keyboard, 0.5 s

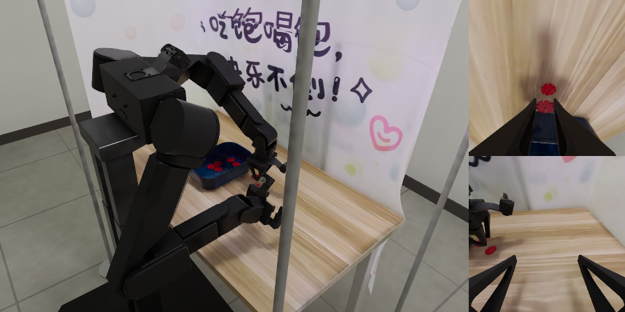R 132 785 889, 73 37 57, 61 3 -79, 99. L 88 828 1085, -8 99 6, -59 0 -80, 28. Camera 877, 0 56 83, 100 0 0

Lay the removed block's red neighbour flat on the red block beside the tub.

L> d1 f9 s4 x3
